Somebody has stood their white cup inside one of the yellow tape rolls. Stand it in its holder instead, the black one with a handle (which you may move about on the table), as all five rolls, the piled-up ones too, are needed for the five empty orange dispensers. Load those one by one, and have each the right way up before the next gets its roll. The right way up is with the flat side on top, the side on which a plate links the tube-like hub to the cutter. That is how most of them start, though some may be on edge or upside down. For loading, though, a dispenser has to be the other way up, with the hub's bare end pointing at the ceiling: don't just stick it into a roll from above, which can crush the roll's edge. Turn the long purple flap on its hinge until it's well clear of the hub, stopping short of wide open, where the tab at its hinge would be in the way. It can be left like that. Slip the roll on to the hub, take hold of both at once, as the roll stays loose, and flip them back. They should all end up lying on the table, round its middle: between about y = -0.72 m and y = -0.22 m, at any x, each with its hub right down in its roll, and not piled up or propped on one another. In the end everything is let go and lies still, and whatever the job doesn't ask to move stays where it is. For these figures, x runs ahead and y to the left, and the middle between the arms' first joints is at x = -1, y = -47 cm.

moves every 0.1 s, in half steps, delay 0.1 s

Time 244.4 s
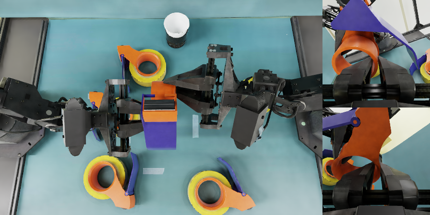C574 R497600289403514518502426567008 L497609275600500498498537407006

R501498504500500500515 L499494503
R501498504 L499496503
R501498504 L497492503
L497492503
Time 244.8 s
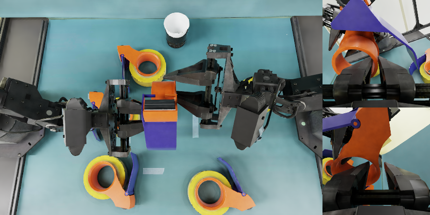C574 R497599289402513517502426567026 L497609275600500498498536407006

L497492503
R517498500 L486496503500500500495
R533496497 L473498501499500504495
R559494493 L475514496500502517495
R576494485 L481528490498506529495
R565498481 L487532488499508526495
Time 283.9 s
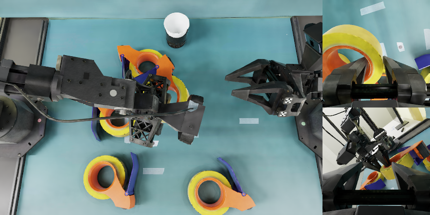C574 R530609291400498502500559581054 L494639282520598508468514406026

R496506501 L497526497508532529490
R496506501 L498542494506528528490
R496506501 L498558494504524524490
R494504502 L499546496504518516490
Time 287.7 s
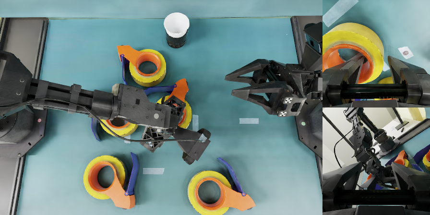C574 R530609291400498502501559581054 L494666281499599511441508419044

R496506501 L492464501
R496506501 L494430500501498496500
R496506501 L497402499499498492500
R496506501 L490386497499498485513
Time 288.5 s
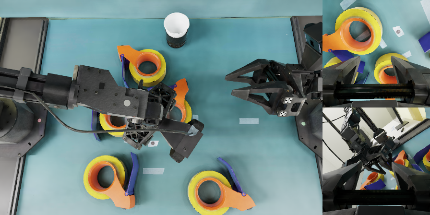C574 R530609291400498502501559581054 L487639282512599510443515419056

R496506501 L426400501500498464500
R496506501 L434424500499498468500
R496506501 L445446501497500475500
R496506501 L468474501498500488500
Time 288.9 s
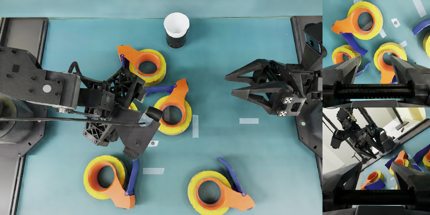C574 R530609291400498502501559581054 L477625282529595510447525419056

R496506501 L485492501
R496506501 L494502502
R496506501 L498504501
R496506501 L498504501
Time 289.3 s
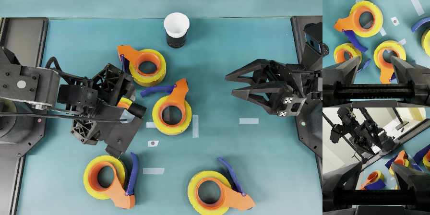C574 R530609291400498502501559581054 L474623282532594510448526419056

R496504501 L498504501
R496504501
R496502501
R496504501
R496504501
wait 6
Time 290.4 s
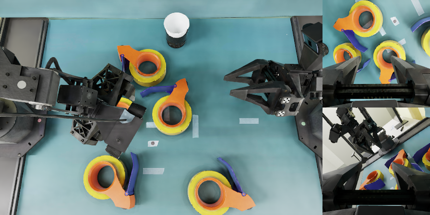C574 R529609291400499502501559581054 L474623282532594509448526418056

hold
hold
hold
hold
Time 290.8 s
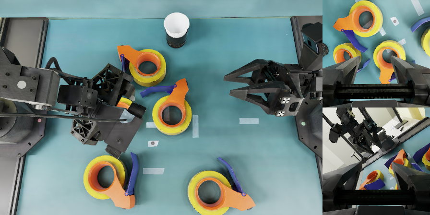C574 R529609291400499502501559581054 L474623282532594509448526418056

hold
hold
hold
hold
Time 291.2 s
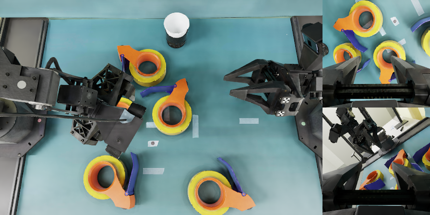C574 R529609291400499502501559581054 L474623282532594509448526418056

hold
hold
hold
hold
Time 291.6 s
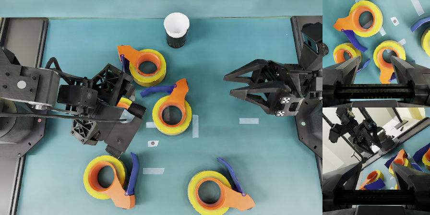C574 R529609291400499502501559581054 L474623282532594509448526418056

done
